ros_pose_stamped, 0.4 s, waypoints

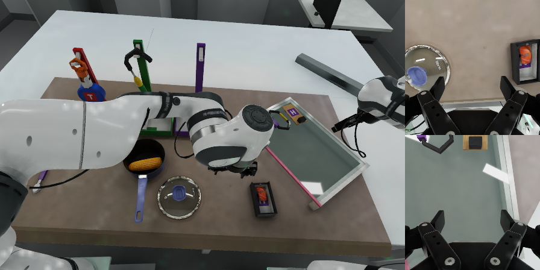R 529 -563 213, 23 11 -97, 43 -90 0, 80. L 314 -114 181, 8 2 -100, -8 -100 -3, 88. Camera 5 0 851, 57 -2 -82, 4 -100 5
right_pose: {position: {x: 0.5291, y: -0.5633, z: 0.2130}, orientation: {x: -0.967, y: -0.218, z: -0.126, w: 0.029}}
right_gripper: {position: 0.0797}
left_pose: {position: {x: 0.3144, y: -0.1142, z: 0.1812}, orientation: {x: -0.998, y: 0.042, z: -0.041, w: 0.011}}
left_gripper: {position: 0.0875}

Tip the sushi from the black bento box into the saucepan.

right_pose: {position: {x: 0.5291, y: -0.5633, z: 0.2130}, orientation: {x: -0.967, y: -0.219, z: -0.125, w: 0.029}}
right_gripper: {position: 0.0795}
left_pose: {position: {x: 0.3017, y: -0.1690, z: 0.1646}, orientation: {x: -0.997, y: -0.002, z: -0.078, w: 0.010}}
left_gripper: {position: 0.0873}
